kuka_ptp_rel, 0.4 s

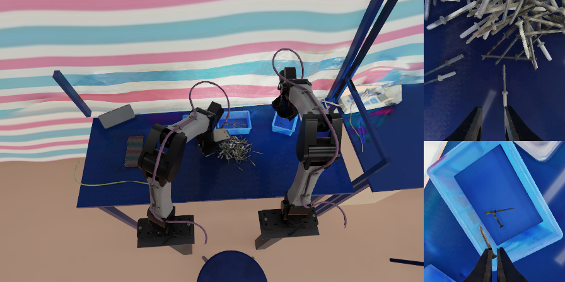R joints -3 108 84 -52 8 51, 405 -274 107, 23 -15 -96, -81 -58 -10, 4. L joints -31 109 72 -51 0 37, 298 54 43, 3 -2 -100, -92 -38 -2, 17. Camera -172 44 973, 48 -1 -88, -6 -100 -2

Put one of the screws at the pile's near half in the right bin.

R: PTP_REL {A1 -5.53, A2 9.99, A3 9.35, A4 -0.91, A5 -4.55, A6 -1.03}
R: GRIP(0.0)
L: PTP_REL {A1 -0.06, A2 0.68, A3 -0.54, A4 1.23, A5 0.00, A6 -0.05}
L: GRIP(18.1)
